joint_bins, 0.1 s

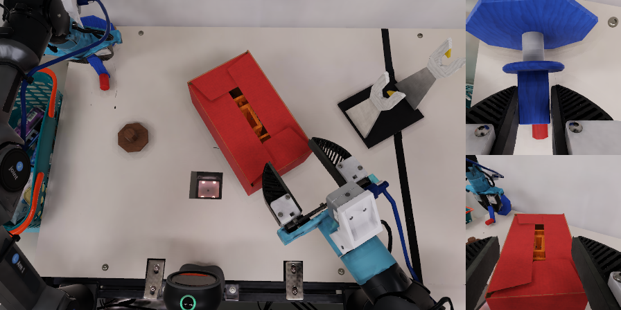R joints 47 43 -13 52 -22 -46, 244 -119 213, 85 51 -17, 51 -86 0, 70. L joints -3 126 -109 5 59 -14, 520 290 60, 32 7 -95, 18 -98 -1, 27. Camera 110 -32 700, 27 1 -96, 1 -100 -1

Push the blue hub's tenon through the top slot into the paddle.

128 128 128 128 128 128 192 128 128 128 128 128 128 0
